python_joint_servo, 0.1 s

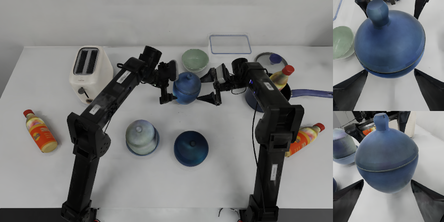R joints 2 136 118 -65 -67 -79, 477 -131 98, 0 92 -38, 99 -5 -11, 88. L joints -25 136 131 -54 28 58, 478 -26 111, 16 -62 -77, -98 -4 -18, 88. Camera 49 1 758, 44 1 -90, 0 -100 -1
right.servo_j([0.031, 2.370, 2.056, -1.130, -1.165, -1.371])
right.gripper.move(0.088)
left.servo_j([-0.442, 2.366, 2.280, -0.950, 0.494, 1.015])
left.gripper.move(0.088)

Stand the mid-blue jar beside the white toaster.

right.servo_j([0.137, 2.343, 2.016, -0.874, -1.268, -1.158])
left.servo_j([-0.408, 2.323, 2.265, -0.974, 0.583, 1.084])
